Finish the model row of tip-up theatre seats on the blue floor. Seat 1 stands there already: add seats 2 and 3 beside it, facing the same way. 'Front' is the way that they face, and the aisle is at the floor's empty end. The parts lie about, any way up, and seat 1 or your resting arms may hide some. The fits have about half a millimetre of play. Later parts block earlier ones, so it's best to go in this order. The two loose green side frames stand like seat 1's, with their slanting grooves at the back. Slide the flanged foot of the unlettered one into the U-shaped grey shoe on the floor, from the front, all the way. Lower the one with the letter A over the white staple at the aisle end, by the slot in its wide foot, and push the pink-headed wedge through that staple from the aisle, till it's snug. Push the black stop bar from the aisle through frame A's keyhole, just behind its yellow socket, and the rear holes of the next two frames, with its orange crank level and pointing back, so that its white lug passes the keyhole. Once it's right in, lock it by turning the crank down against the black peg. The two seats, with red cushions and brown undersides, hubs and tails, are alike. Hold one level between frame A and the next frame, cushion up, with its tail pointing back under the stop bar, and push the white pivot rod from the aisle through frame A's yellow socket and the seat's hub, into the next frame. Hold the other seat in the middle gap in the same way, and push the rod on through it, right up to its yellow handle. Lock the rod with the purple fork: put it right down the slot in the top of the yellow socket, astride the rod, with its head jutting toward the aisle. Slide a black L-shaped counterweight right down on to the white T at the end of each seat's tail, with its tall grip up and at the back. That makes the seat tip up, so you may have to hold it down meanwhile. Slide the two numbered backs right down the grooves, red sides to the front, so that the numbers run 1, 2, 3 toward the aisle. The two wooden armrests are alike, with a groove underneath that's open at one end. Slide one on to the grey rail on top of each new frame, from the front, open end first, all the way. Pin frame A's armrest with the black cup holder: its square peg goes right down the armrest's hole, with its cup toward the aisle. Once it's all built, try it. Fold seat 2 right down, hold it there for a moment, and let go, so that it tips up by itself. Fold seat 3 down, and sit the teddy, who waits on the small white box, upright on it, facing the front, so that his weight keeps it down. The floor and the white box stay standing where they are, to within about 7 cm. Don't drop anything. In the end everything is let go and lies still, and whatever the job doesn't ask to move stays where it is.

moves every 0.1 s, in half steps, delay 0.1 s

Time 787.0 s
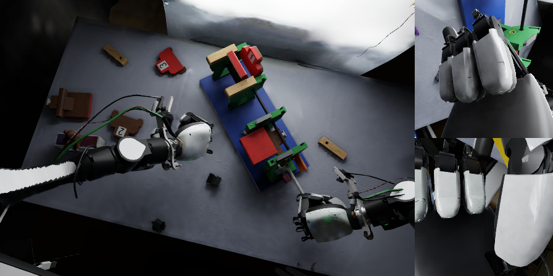C576 R565720263500600504590498543015 L481718313473596511596526511088

L452496514503476508500
L453494516500478509500
L442494520499472511500
L448494518500476509500
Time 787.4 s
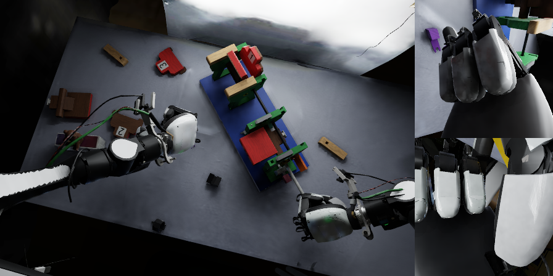C576 R565720263500600504590498543015 L470717316466594507591531529088

L443492522498474508500
L435490525500472509500
L441492523501474507500
L437492526503474508500
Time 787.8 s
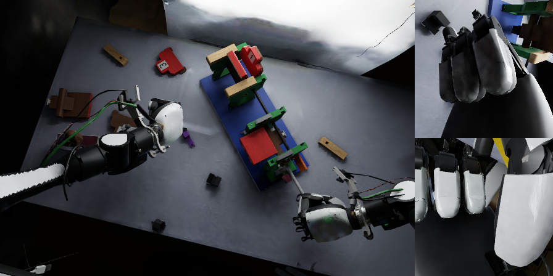C576 R565720263500600504590498543015 L459716319460591499582537543088

L432492528501470507500
L440494525501474507500
L435494529503472506500
L432496530505470507500
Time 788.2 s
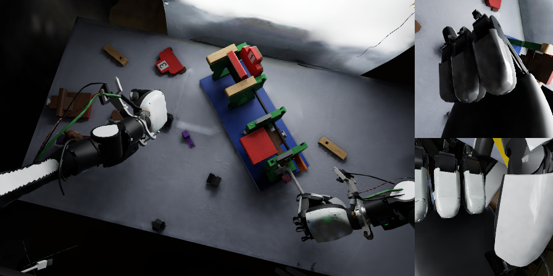C576 R565720263500600504590498543015 L448715324457590492572539557088

L441496526504478509500
L437500526505476507500
L434502527509472505500
L440500525507478508500
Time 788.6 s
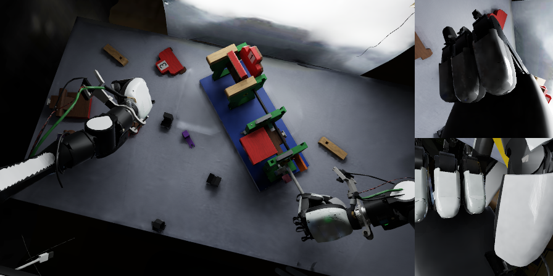C576 R565720263500600504590498543015 L437715328458590487559538571088

L437500526510478507500
L433504529512474504500
L441504523510480507500
L438502524511478506500
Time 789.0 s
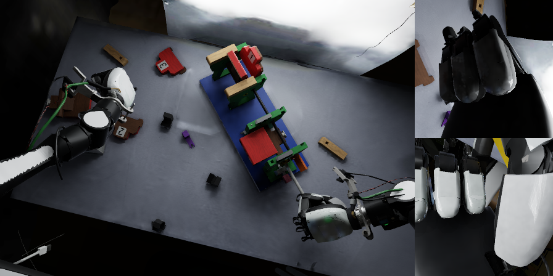C576 R565720263500600504590498543015 L425715333458590486545534582088

L433506526514476503500
L439504522513480505500
L433502521514480507500
L429506520517478502500
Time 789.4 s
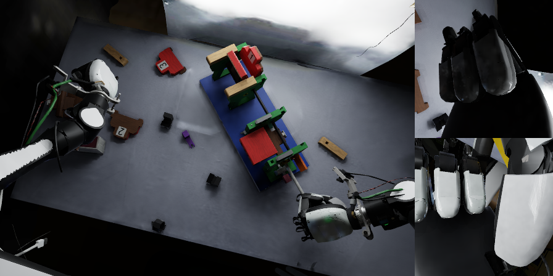C576 R565720263500600504590498543015 L414716337460591487532527591088

L438504515514482503500
L435502509516482504500
L437506504521482499500
L437506499517484502500
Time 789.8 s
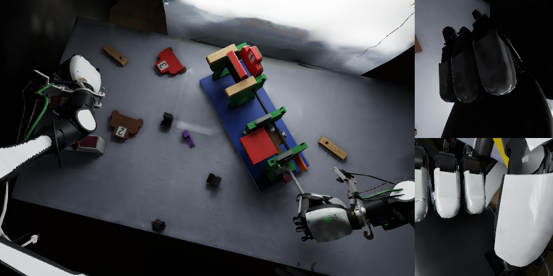C576 R565720263500600504590498543015 L403718340464593493519515597088

L448504496514490503500
L461504493511492501500
L469504491508494502500
L474502493506494501500
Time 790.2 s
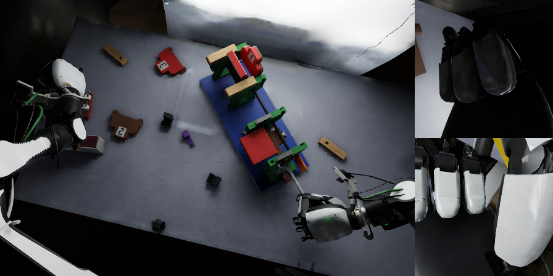C576 R565720263500600504590498543015 L394719338466594498511506599088

L478502495506496501500
L482502495504496500500
L482502495504496500500
L484502496505496498500
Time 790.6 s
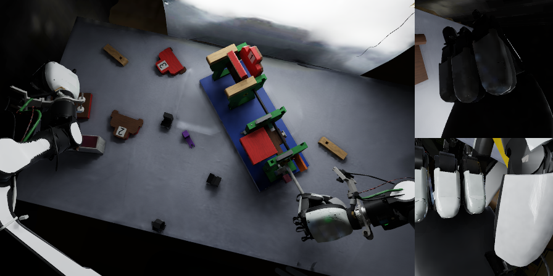C576 R565720263500600504590498543015 L391720337467594501507502600088

L482502495504498500500
L488500498
L492500498
hold
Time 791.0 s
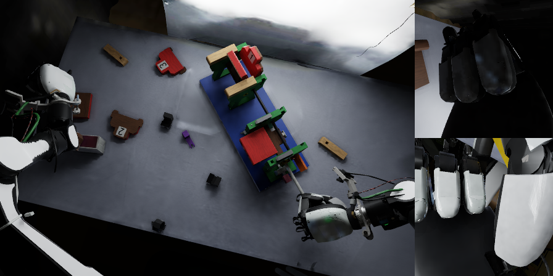C576 R565720263500600504590498543015 L389721336468595502506500600088

hold
hold
L523516503
L548534507
L552538504
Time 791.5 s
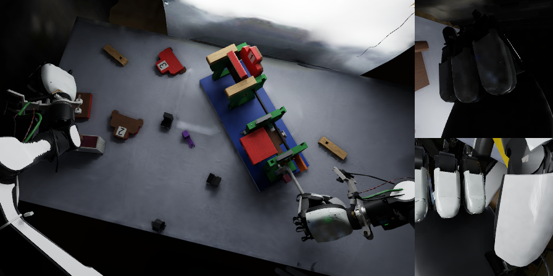C576 R565720263500600504590498543015 L390721337466594503506499600088

L554544501
L557544503
L546532506
L546536503
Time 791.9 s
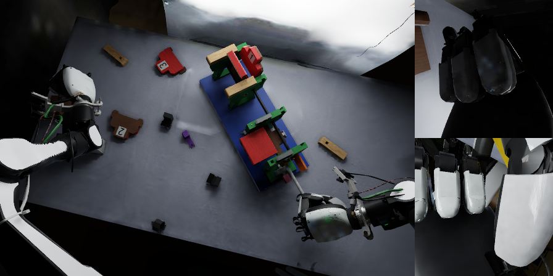C576 R565720263500600504590498543015 L400729338467594503507499600088

L539532502500498500500
L536528505
L530526502
L518524500
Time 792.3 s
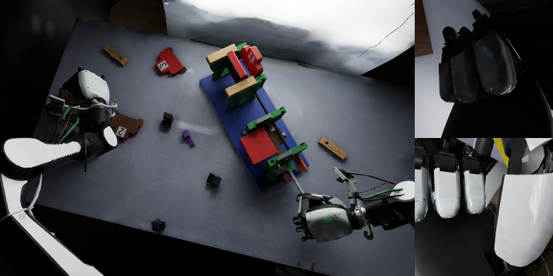C576 R565720263500600504590498543015 L407734338467594503506500600088

L508520502
L502518501
L501516503
L500516500
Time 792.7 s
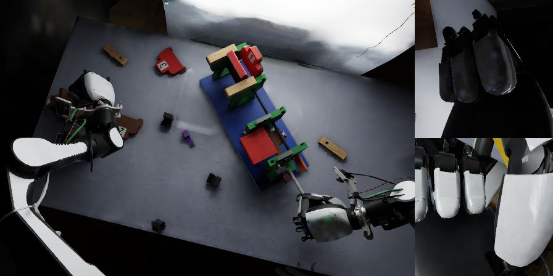C576 R565720263500600504590498543015 L409738339467594503506499600088

L500516500
L500514500499500502496
L500510500
L500506500500500500460
